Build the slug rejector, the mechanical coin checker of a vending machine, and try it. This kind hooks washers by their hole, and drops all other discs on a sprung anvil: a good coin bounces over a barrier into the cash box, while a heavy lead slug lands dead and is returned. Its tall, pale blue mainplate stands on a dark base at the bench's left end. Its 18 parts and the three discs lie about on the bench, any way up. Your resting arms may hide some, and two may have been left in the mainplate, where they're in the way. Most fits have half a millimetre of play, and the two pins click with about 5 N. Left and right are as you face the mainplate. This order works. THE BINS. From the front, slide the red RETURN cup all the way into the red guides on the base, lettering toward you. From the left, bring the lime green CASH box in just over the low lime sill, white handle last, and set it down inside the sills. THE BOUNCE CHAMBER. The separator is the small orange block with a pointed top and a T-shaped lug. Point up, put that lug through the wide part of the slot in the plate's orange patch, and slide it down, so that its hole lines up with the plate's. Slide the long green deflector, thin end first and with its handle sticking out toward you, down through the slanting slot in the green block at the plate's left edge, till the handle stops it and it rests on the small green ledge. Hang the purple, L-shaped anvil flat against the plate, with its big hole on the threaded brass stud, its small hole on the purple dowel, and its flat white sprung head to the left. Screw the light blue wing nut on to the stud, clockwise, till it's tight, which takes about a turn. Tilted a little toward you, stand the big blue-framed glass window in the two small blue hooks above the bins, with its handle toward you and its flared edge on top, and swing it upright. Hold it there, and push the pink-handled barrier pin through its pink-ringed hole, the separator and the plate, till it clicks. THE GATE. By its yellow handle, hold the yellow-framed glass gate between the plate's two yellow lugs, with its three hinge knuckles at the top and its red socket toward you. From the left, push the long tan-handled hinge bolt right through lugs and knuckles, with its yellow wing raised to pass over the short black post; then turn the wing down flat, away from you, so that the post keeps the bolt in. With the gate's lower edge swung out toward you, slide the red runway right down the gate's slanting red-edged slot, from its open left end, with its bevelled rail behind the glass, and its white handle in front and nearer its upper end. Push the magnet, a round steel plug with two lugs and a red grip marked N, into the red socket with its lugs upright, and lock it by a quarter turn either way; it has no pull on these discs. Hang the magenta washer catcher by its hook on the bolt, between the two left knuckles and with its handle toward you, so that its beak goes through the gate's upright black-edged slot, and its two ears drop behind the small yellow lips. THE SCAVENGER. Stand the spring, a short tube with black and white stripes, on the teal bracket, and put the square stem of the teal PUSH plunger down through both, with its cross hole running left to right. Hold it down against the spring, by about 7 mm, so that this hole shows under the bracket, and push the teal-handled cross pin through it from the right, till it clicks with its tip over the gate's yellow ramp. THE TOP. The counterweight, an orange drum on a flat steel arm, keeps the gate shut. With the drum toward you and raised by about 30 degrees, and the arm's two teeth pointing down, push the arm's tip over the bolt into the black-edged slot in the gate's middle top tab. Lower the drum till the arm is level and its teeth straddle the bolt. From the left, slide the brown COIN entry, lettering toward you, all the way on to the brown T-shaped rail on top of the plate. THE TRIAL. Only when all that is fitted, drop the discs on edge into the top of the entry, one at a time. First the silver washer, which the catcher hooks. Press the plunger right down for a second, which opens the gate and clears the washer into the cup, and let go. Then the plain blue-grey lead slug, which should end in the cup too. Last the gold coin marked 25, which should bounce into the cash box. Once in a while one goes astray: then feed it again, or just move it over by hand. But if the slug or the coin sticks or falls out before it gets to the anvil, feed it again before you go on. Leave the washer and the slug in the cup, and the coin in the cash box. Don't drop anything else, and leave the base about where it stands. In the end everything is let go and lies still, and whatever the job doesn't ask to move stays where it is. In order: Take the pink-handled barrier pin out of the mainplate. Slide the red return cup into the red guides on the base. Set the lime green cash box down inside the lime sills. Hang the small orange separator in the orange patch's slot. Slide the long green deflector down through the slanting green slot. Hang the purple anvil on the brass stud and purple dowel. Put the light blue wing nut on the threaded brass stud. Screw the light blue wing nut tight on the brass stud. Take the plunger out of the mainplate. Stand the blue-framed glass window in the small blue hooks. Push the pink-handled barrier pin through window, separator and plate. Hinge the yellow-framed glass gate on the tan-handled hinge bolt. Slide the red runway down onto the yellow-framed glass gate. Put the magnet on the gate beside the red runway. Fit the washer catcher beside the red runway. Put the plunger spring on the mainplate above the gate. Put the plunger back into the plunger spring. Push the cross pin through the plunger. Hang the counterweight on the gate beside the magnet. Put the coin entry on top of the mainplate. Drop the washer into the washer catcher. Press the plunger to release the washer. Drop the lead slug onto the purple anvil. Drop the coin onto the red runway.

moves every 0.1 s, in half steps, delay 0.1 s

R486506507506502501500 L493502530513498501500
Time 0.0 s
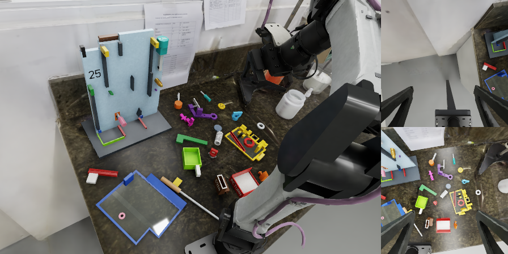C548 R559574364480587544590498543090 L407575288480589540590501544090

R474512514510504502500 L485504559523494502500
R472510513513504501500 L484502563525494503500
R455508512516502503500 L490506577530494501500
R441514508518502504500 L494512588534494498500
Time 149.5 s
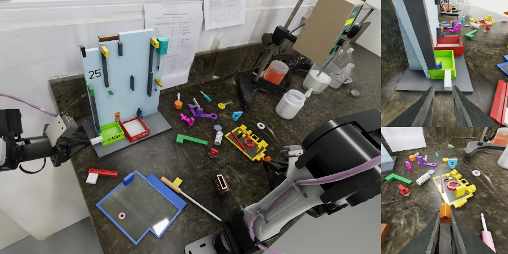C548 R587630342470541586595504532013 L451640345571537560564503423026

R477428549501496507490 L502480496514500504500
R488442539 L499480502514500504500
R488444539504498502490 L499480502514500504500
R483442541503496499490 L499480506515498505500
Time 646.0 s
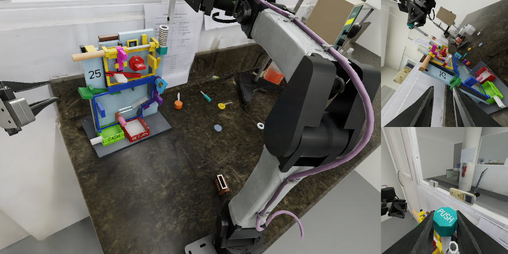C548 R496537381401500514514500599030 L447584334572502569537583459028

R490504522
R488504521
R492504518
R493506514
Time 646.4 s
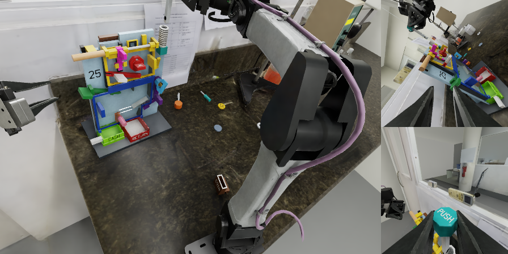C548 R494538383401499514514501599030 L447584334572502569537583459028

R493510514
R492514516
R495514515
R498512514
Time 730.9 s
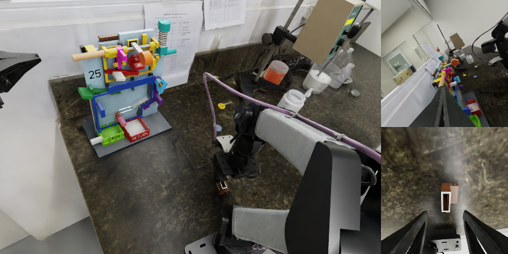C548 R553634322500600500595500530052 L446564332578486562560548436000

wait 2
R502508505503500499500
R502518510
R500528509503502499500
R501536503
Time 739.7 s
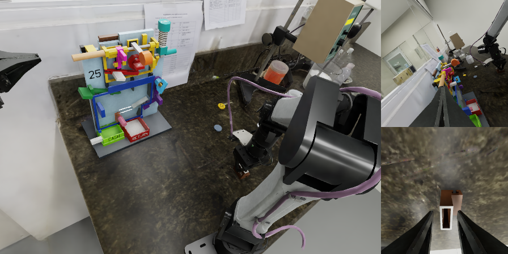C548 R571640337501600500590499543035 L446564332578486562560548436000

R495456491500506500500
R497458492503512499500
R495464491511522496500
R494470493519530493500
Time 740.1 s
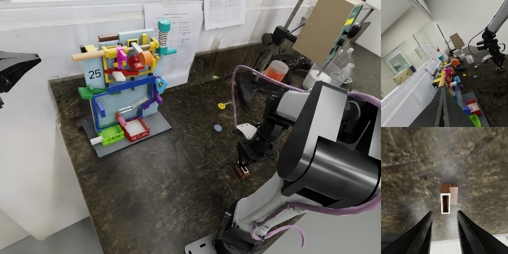C548 R571633337502600503592497540035 L446564332578486562560548436000

R492480485524538491500
R490490478525544490500
R491496481527548490500
R493496486529548489500
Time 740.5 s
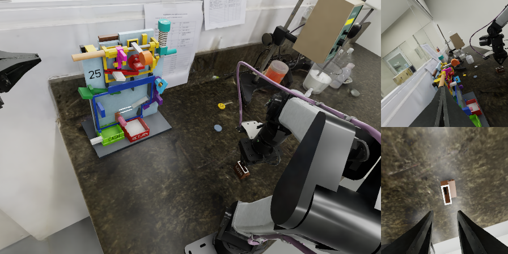C548 R569628334507598516597489522035 L446564332578486562560548436000

R496496489530550488506
R498496490533550487506
R501498494533552487507
R504498495535554486500
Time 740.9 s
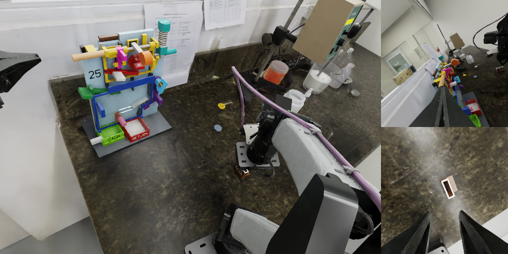C548 R567627330517594528598482499042 L446564332578486562560548436000

R507500499535556486506
R508500502537556487500
R509500504537556487505
R510500507540554486500
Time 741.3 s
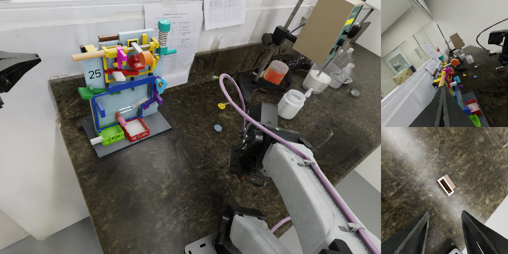C548 R566627328529588536595478476049 L446564332578486562560548436000

R511500510540552486506
R513500510541552488500
R514498513543552489506
R513496515544552490500
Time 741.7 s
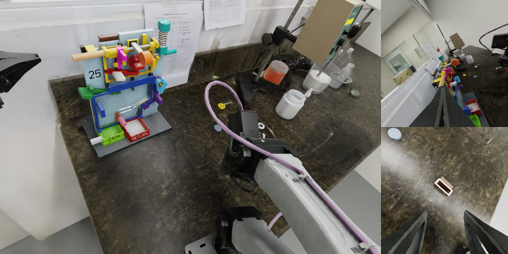C548 R565628328541581542587479456056 L446564332578486562560548436000

R509498518547550489506
R509502518547552489500
R509506518547552489505
R509506519551552491500
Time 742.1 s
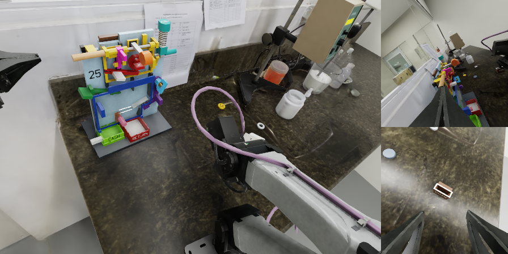C548 R564629329553573544576483437062 L446564332578486562560548436000

R509508519549548490500
R507508519549544490500
R508510517545542488500
R507508519544538490500
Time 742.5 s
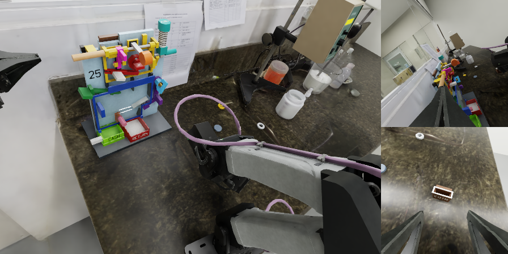C548 R563634330566563540559489420064 L446564332578486562560548436000

R507498519539528492500
R503492521536524493500
R501492522533520491500
R500498518527518490500
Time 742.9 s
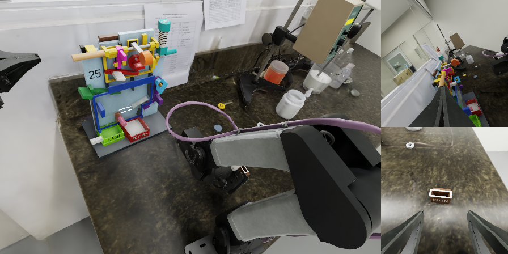C548 R564636331572558538549496413064 L446564332578486562560548436000

R502502514521514488500
R503502512517510488500
R502502514513508486500
R501498512512504488500
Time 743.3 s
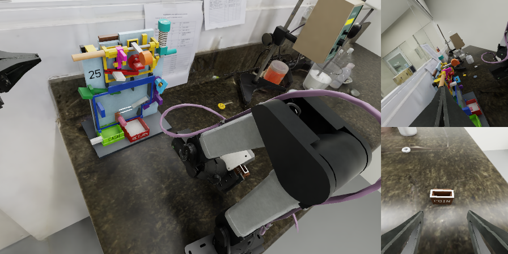C548 R564638332576555534543497410064 L446564332578486562560548436000

R502494510511500490500
R504490506511498490500
R505490504509498491500
R505490504507498490500
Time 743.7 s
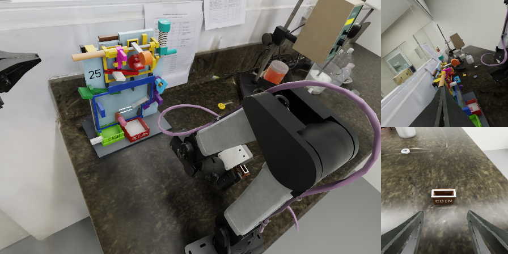C548 R563638333577554534541499409064 L446564332578486562560548436000

R505490504507496490500
R504492502504498491500
R504496500503498493500
R505500498
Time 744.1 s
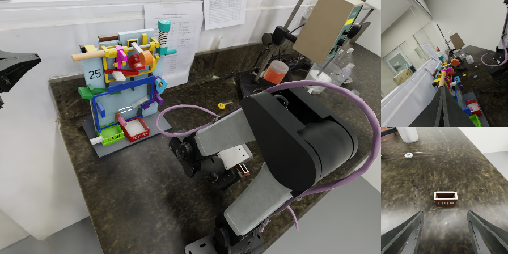C548 R563637334578551537542501409064 L446564332578486562560548436000

R504500497
R502502496
R502502496
R502502496
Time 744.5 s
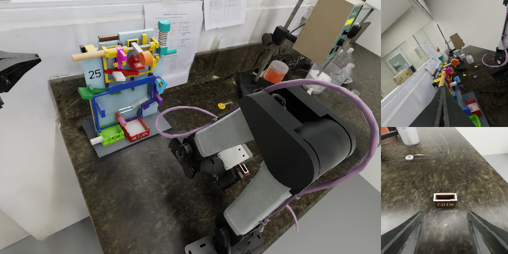C548 R564637334579549537543501410064 L446564332578486562560548436000

hold
hold
hold
R500506509500498500500
R503510517502496501500
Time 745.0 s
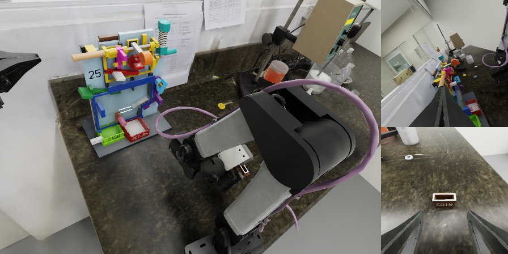C548 R564637334578549537543501410064 L446564332578486562560548436000

R510514520
R515514520
R517512521
R517510521
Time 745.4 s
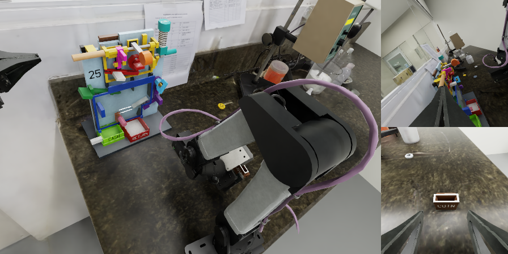C548 R566640336578550538544501410064 L446564332578486562560548436000

R517510519
R517508519
R515508520
R515506520
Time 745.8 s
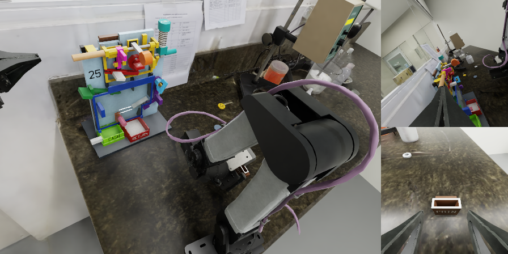C548 R569641337578550538544501410064 L446564332578486562560548436000

R509504518
R511504514
R512506512
R512506508
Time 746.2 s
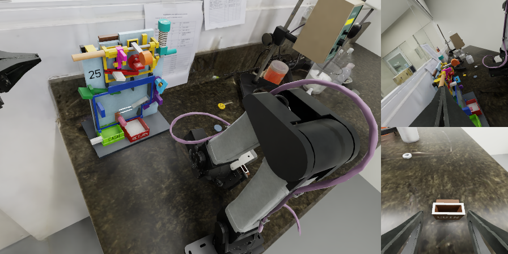C548 R571642338578549539544500410064 L446564332578486562560548436000

R510506507500502500500
R509504504
R507504503
R505502504
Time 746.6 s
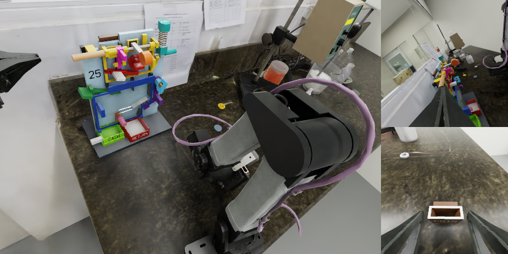C548 R572643338578549538544500410064 L446564332578486562560548436000

R502500505
R502500505
R503500504
R501500503
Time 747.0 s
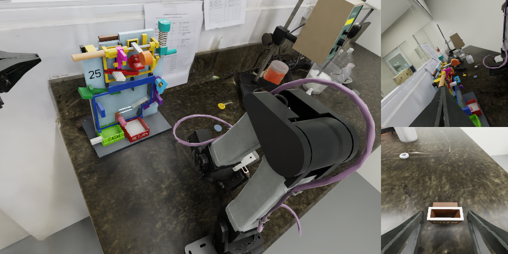C548 R572643338578549538544500410064 L446564332578486562560548436000

hold
hold
R499502502500500500460
R499502502500502500460
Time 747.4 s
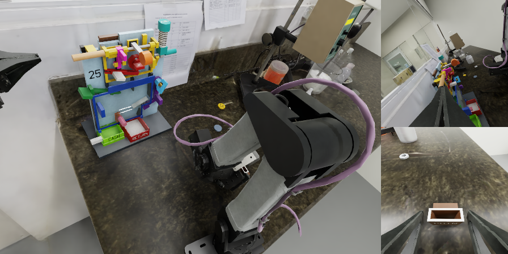C548 R572643338578549538544500410044 L446564332578486562560548436000

R499502502500502500460
R499500502499500502460
R500500500499500502460
R498502499499500502460
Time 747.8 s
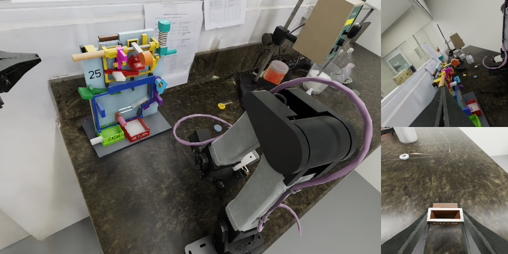C548 R572643338579549538544500410044 L446564332578486562560548436000

hold
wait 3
R500494496497500501490
R502486490494500499490
R503476488492500498490
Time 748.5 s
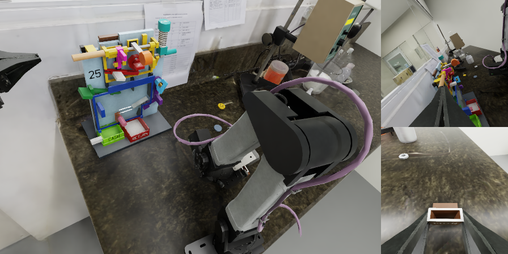C548 R572643338578550537544499410044 L446564332578486562560548436000

R503466493495500497490
R501456494494496495490
R500448491492494494490
R494434489490486493490
